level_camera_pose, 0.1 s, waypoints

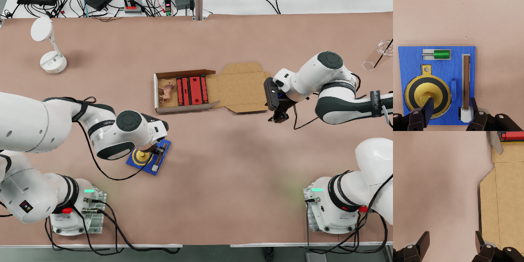R 296 899 412, -25 97 -2, -8 0 100, 70. L -201 960 260, 1 100 0, 93 -1 -37, 57. Camera 1037, -1 94 34, 100 1 0
R574725353475597498492500600070 L450740315501600500593499463057

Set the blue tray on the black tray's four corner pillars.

R574725353474596497492501600070 L449741315500600500593500464021
